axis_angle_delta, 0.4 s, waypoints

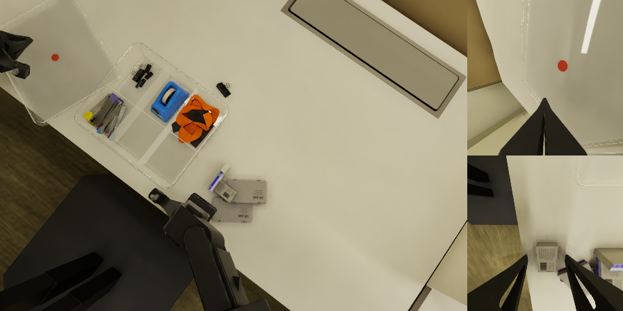R 332 -189 16, 1 0 -100, 100 2 1, 59. L 431 412 53, 70 1 -71, -71 0 -70, 0. Camera 432 -232 832, 10 7 -99, 60 -80 0

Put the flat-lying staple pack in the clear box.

right position: -0.1 0.0 -0.1; rotation: -0.05 0.04 1.00 0.1; gripper: 2.0
left position: 0.0 0.0 0.0; rotation: -0.92 0.11 0.39 0.1
